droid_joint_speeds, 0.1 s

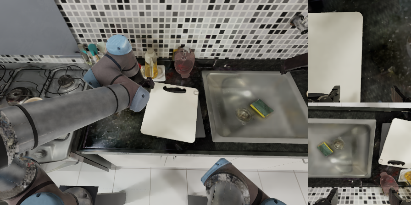R joints 45 -126 111 -94 -70 -41, 373 -385 462, 46 2 -89, -1 100 2, 87. L joints 53 -76 114 -136 -95 -28, 507 85 147, 8 -16 -98, 15 98 -15, 88. Camera 72 1 806, 49 2 -87, 2 -100 -1

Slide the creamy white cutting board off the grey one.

[0.00, 0.00, 0.00, 0.00, 0.00, 0.00, 0.00, -0.18, 0.42, 0.01, -0.26, -0.09, -0.15, 0.00]
